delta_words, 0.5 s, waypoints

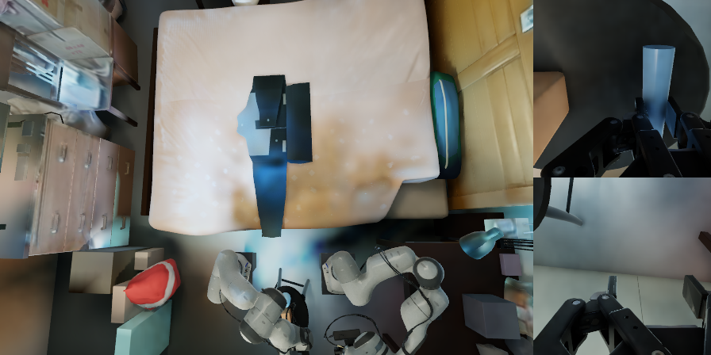R 275 1538 -632, 2 98 -21, 99 0 12, 63. L -9 1746 -667, 3 100 1, 15 1 -99, 22. Camera 1721, -8 98 16, 100 8 0

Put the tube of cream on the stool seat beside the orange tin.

R right 1 open 1 L right 3 down 22 near 3 tipaway 0 close 22
